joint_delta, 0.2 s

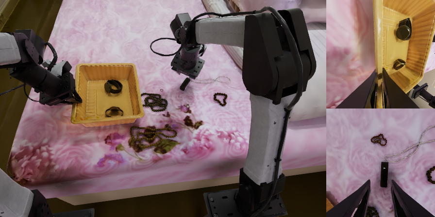R joints 14 118 89 -43 13 47, 457 -175 66, 34 -15 -93, -56 -82 -8, 45. L joints 4 100 67 -47 23 -5, 346 206 79, 18 -39 -90, 7 -91 40, 11. Camera -69 21 561, 59 -14 -79, -14 -99 7

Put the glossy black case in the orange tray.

R495497495499516512499 L500500500500500500496
